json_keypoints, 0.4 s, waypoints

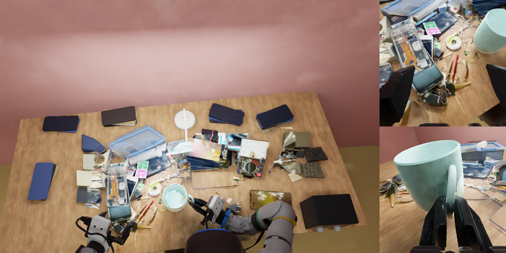R 226 39 69, 53 85 -9, 83 -53 -18, 8. L 164 269 176, 75 -33 -57, -39 -92 3, 82. Camera 35 49 1030, 45 -2 -89, -6 -100 -1
{"right": {"points": [163.1, -62.9, 80.0, 214.9, 45.9, 71.4, 237.7, 31.1, 66.4]}, "left": {"points": [74.5, 308.7, 244.4, 144.7, 221.8, 177.3, 184.0, 315.7, 174.1]}}

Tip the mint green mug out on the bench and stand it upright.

{"right": {"points": [164.7, -63.4, 79.7, 220.3, 42.9, 70.0, 236.8, 32.1, 66.6]}, "left": {"points": [74.5, 308.7, 244.5, 144.7, 221.8, 177.3, 184.0, 315.7, 174.2]}}
